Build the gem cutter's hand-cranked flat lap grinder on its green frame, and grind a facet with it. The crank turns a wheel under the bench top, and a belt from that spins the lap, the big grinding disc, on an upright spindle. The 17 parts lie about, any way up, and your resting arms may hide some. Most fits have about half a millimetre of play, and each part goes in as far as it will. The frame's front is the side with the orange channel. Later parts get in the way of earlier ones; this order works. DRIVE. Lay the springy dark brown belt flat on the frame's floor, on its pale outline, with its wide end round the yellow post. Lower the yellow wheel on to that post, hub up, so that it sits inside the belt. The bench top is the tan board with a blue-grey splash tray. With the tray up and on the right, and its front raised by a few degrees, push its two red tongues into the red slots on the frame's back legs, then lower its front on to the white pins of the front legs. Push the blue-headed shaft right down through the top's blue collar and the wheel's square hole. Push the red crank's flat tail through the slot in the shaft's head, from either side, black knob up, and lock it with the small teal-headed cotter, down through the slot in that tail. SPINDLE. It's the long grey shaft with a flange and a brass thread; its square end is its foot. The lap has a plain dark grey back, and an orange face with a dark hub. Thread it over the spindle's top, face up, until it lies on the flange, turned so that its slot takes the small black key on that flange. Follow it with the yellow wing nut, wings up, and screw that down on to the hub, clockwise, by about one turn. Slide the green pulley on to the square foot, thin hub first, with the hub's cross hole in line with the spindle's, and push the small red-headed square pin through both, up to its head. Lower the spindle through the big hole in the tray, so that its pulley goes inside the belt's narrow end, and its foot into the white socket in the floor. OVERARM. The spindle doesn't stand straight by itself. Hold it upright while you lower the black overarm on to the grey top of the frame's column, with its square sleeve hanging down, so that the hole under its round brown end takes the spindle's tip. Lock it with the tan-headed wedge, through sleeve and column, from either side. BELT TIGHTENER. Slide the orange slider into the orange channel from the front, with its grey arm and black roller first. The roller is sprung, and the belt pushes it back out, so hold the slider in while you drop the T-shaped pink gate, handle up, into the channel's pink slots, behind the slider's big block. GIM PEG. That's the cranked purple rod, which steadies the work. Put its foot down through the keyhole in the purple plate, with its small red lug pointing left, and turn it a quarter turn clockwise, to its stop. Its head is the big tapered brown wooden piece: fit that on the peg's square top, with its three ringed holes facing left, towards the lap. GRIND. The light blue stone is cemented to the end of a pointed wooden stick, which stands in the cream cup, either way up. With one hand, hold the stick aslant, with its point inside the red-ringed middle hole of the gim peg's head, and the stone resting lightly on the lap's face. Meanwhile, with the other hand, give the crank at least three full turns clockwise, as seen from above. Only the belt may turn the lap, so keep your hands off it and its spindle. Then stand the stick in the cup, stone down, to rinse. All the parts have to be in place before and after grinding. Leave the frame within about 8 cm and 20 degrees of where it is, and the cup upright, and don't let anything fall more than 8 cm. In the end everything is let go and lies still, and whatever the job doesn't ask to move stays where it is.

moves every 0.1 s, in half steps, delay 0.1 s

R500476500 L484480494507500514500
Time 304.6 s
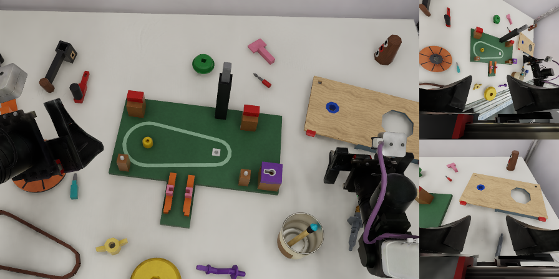C564 R585707350503532595600498497091 L455660325537560571587450497091

R500452500 L468462491513500528500
R500426500 L452448485521500541500
R502402508 L442430483528502548500
R499404512 L436430477531504554500
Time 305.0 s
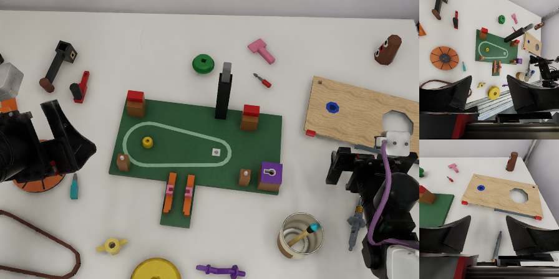C564 R585699349503531595600498497091 L450657324528561574592462496091

R501420506 L433436470527504557500
R500424500493500500500 L432442469523502559500
R499416497493500500500 L433444467522502558500
R500426500 L447454474517502547500
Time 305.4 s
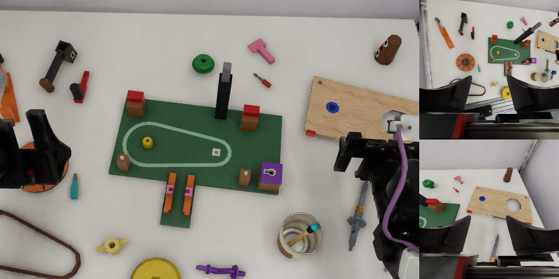C564 R585688350503531595600498497091 L443651320517559579598482492091

R497422493490498501500 L463464483512502532500
R496422485486498500500 L479474491508502520500
R494410479481496499500 L489478498507502512500
R495418482487496501500 L494478498507502507500
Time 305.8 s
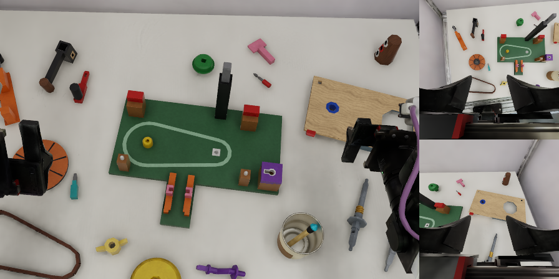C564 R586677349503535594600498497091 L438649317508558581600497492091

R493428467483496501500 L497476501507502504500
R489440452476494501500 L499476502508502503500
R489430440473494501500 L499476502508502503500
R489432452482494502500 L499484502
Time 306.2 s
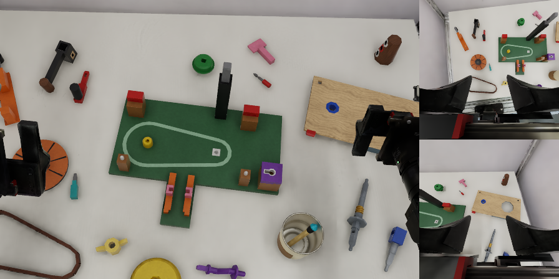C564 R585666346503542591600498498091 L437648317508558581600499491091

R488440439482492502500 L499492502
R487454429477492502500 L500496500
R487450419476492501500
R490446433483494501500
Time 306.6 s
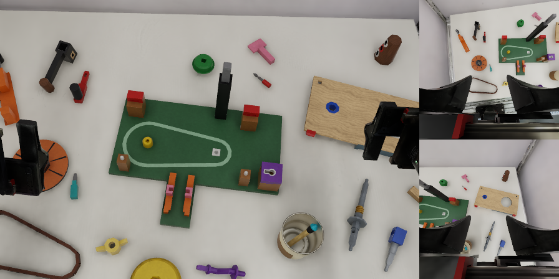C564 R584656338500551586600498501091 L437647317507557582600500491091

R488456435486494500500
R491472438486494500500
R490476443487494501500
R493470450492494502500
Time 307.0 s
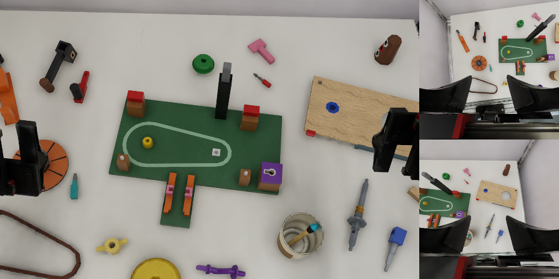C564 R584652330499558581600499502091 L437646317508556582600500491091

R493466457494496501500
R494468465
R496472471
R494474472500496500500
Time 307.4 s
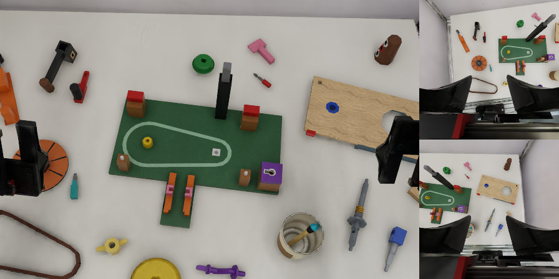C564 R583650325498561579600499503091 L437646317508556582600500491091

R495470475
R495466475502496501500
R494468479
R496472485
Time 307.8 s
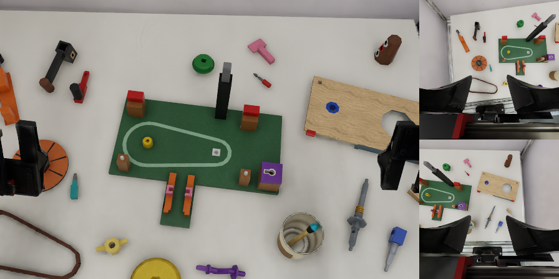C564 R583649322497563577600500504091 L437646317508556582600500491091

R497476491
R497476493507498500500
R496474495507498500500
R498474496507498500500
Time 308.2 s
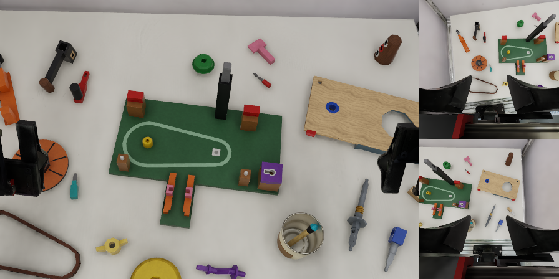C564 R583649321497564577600500504091 L437646317508556582600500491091

R498476496507498500500
R497484498
R498496499
hold
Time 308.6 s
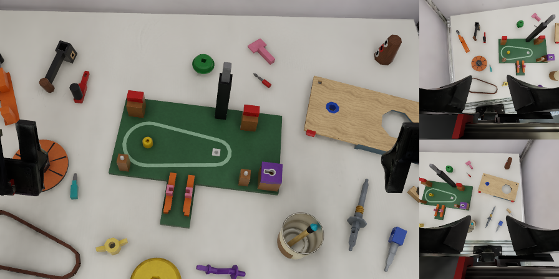C564 R583646321497561579600500504091 L437646317508556583600500491091

hold
hold
L491506496494506513500
L480510494486512524500
L472524488480518537500
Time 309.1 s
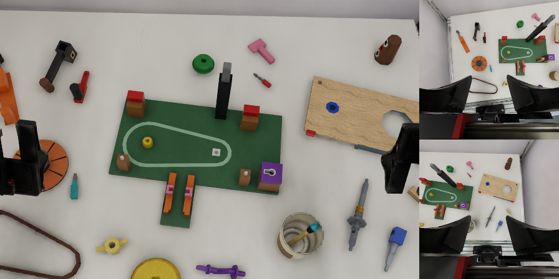C564 R583646321496561579600500505091 L436646317508556583599503489091

L466538482473524544500
L463558476469528547500
L458566472466528547500
L461568469466532547500
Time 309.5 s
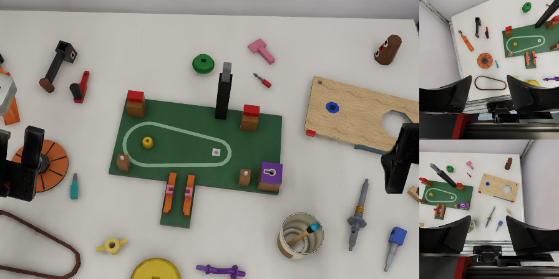C564 R583646321496561579600500505091 L433649317506563578596518479091

L463576466464534546500
L464588464460536545500
L464590464458536544500
L465588462458538542460
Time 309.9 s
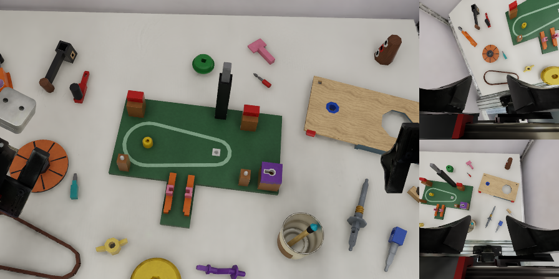C564 R583646321496561579600500505091 L428655315503571570587533463091

L466586461457540539460
L466588458458540537460
L468588454457542536488
L472588452456544533492
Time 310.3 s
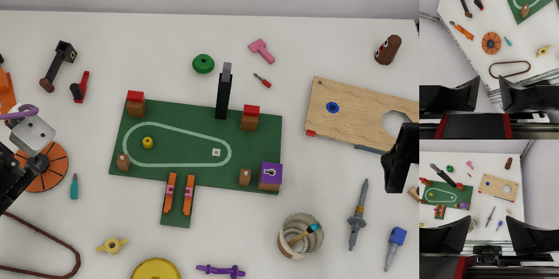C564 R583646321496561579600500505091 L423666311500581558570541442041

L473584451457546532500
L472584448457546529500
L475584445456548526500
L478584442456548523500
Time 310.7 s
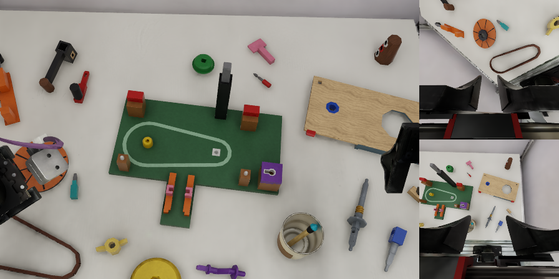C564 R583646321496561579600500505091 L419675308498589547551541424041

L482584440455550520500
L485584437455550518500
L487582433456552516500
L489582430455552513500
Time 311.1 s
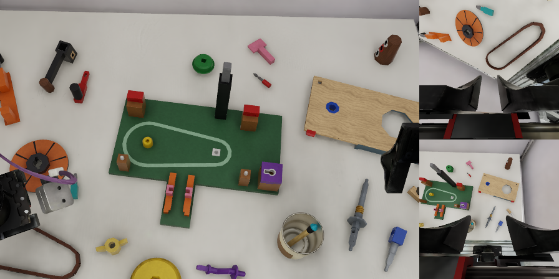C564 R583646321496561579600500505091 L416683304498594535532534412041

L493580428455552511500
L496576427457550507500
L497570428459548504500
L499560432463540502500
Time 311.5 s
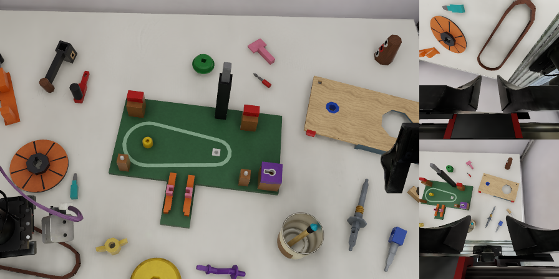C564 R583646321496561579600500505091 L414693299498598521507521402041

L503552437467534499500
L506544444471528497500
L506542444472522496500
L506538448473518497500
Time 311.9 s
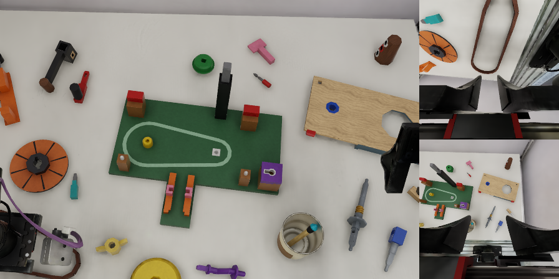C564 R583646321496561579600500505091 L413698296498599513493513401041

L507536450474516495500
L508534452476514496500
L508534452476514496500
L507532454477512494500
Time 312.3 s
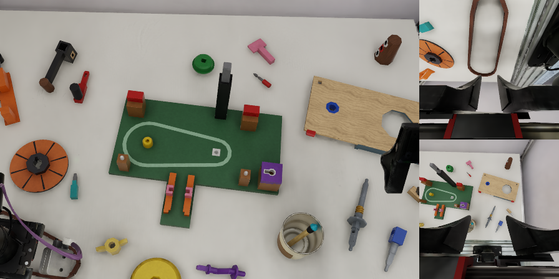C564 R583646321496562579600500505091 L413701294498599510488510401041

L506526458479510496500
L505520460482506495500
L506518463482504495500
L507518461482502495500
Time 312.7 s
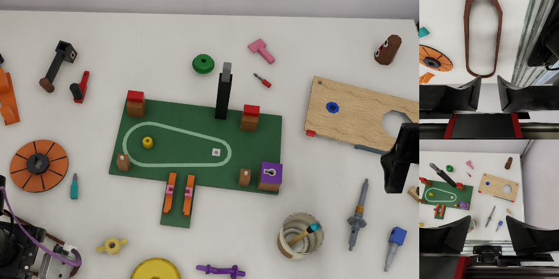C564 R583646321496562579600500505091 L413702294499600508484508402041

L507518461482502495500
L507518461482502495500
L507516464483502496500
L507510471486500496500
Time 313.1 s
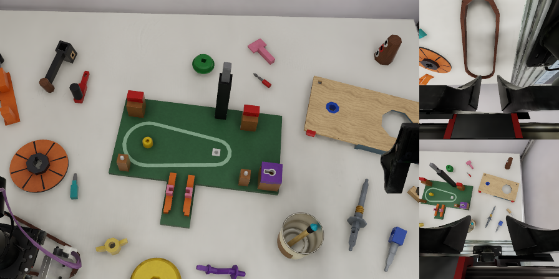C564 R583646321496562579600500505091 L413703293499600506484506402041

L506506480491500496500
L504504486493500496500
L503502492
hold
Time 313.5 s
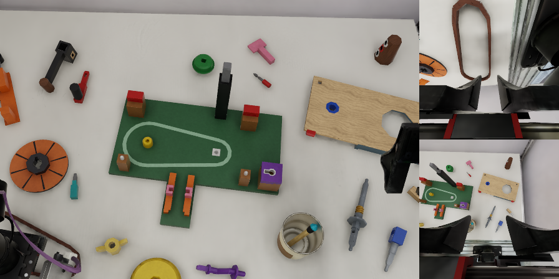C564 R583646321496562579600500505091 L414704289500600501484501401041

hold
hold
hold
hold
L502520504502500501489
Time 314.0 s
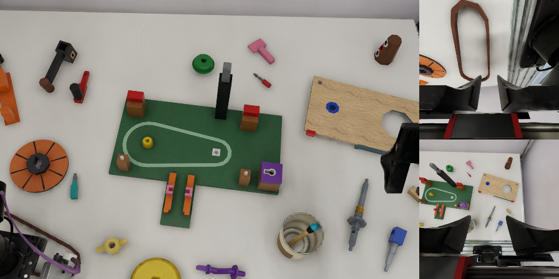C564 R583646321496562579600500505091 L414704289501600501483501401041

L505536503502502501489
L504542505502502501492
L503536514506500502500
L499528523511500502500
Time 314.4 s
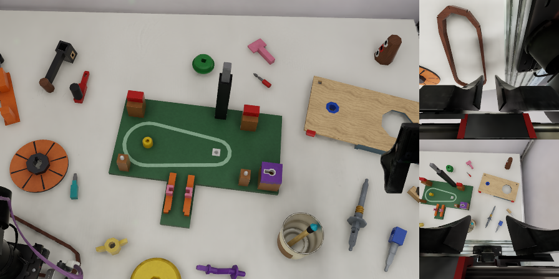C564 R583646321496562579600500505091 L414709286502600496483496402030

L499524523511500502500
L500516522511500502500
L500514522511500502500
L498514521509500501500
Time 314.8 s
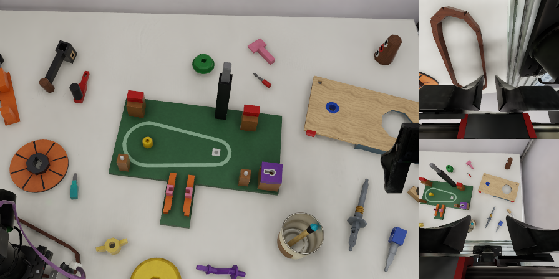C564 R583646321496562579600500505091 L414713287502600497482497402030

L498516518509498501500
L498518518509498501500
L501514517509500501500
L501508517509500501500
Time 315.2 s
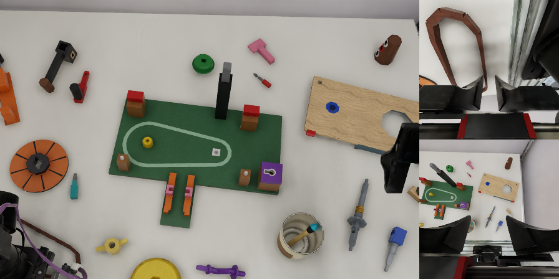C564 R583646321496562579600500505091 L415716287501600498482498402030

L499502519506500502500
L499500516506498502500
L499500516506498502500
L499498516509498501500
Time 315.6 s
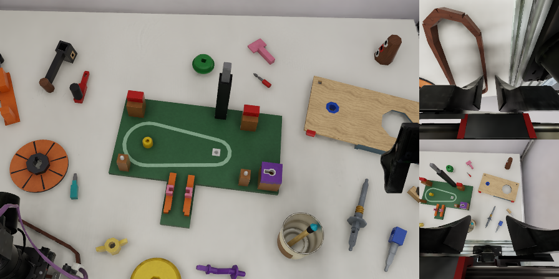C564 R583646321496562579600500505091 L414717287501600498482498402030

L498498513506498502500
L499498509
L499498504
hold
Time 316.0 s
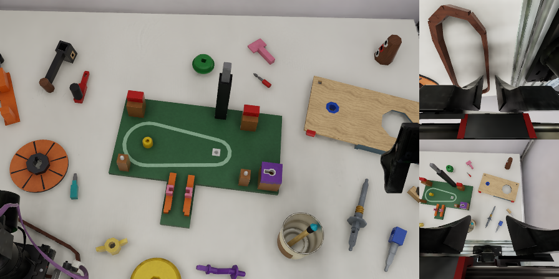C564 R583646321496562579600500505091 L414717289501600500482500402030

hold
hold
L500498500500500500470
L499498502500500500470
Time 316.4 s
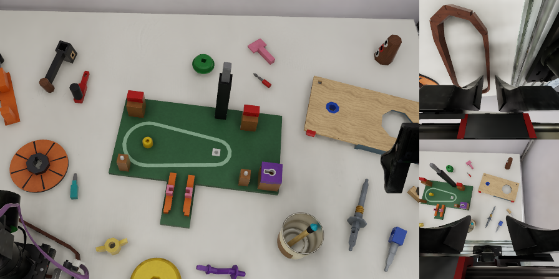C564 R583646321496562579600500505091 L414717289501600501483501401025

L499498502502502501481
hold
hold
hold
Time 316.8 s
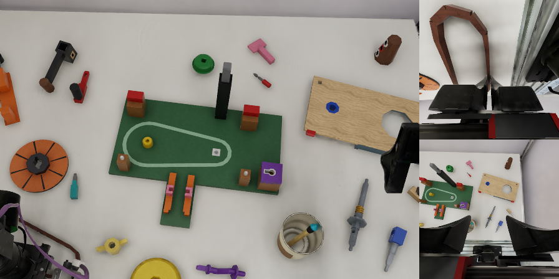C564 R583646321496562579600500505091 L415717289501600501483501401005

hold
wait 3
L501470513500500500496
L506438528500498500496
L519410565500496500496
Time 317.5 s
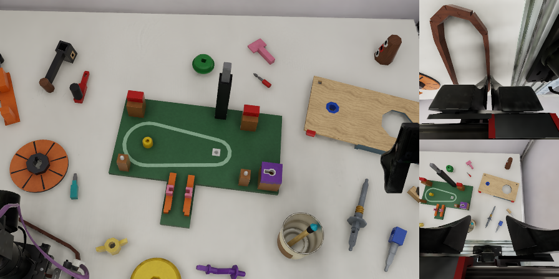C564 R583646321496562579600500505091 L415716290501600502483502402006

L528398591498490499496
L536420587493486500496
L537442570490484501496
L536454558493482500496
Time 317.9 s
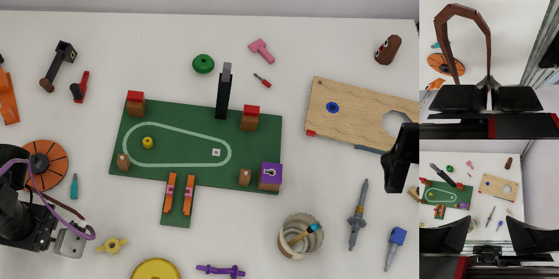C564 R583646321496562579600500505091 L419702305501600504481504402006

L525462538494484501496
L529466543496484502496
L537472546494486501496
L546468557494486501496
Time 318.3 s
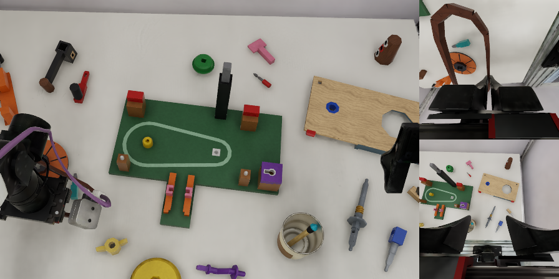C564 R583646321496562579600500505091 L426696315501600503485503401006

L537474549497486501496
L541478547497486501496
L546482543497486501496
L558480553497486501496
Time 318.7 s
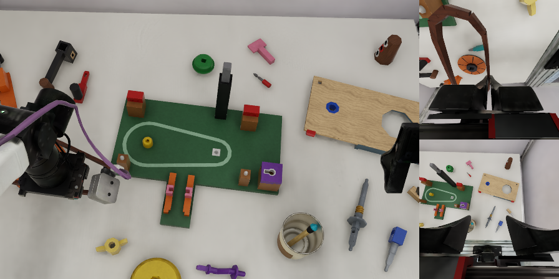C564 R583646321496562579600500505091 L432693323501600503487503401006

L548486544497486501496
L550488541497486501496
L555490537496486502496
L569492544496486502496
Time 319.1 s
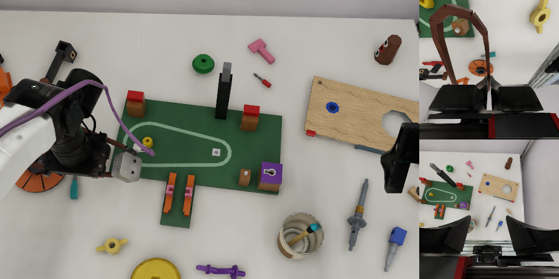C564 R583646321496562579600500505091 L442691332501600503490503401006

L558496536496488502496
L557502531496486502496
L557502526498486503496
L573502532499486502496
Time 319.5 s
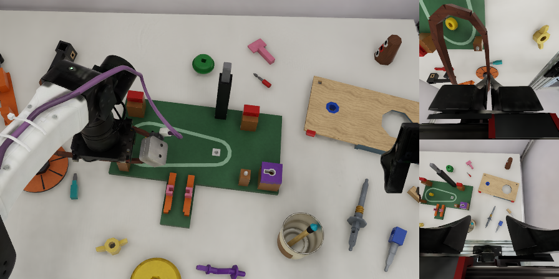C564 R583646321496562579600500505091 L452692338501600502493502400006

L563504525499488502496
L562510519497486501496
L561512517496486502496
L576514519499486502496
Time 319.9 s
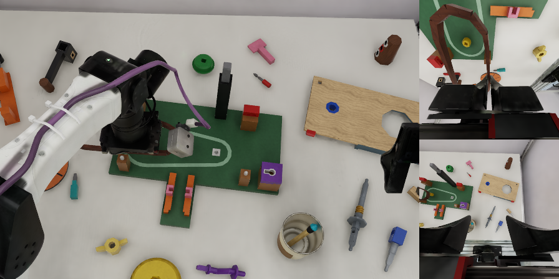C564 R583646321496562579600500505091 L464693342501600502495502400006

L567514516499488502496
L565520507498488503496
L562520505498486503496
L566522506499486502496
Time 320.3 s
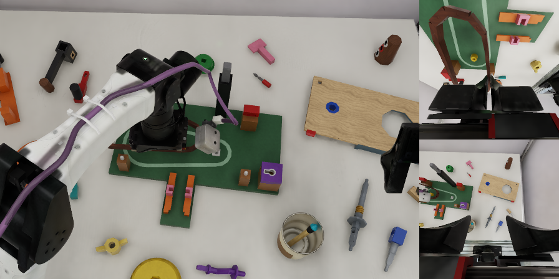C564 R583646321496562579600500505091 L475696344501600502497502400006

L563524503499488502496
L549528499499490502496
L533526501499490502496
L521524502499490502496
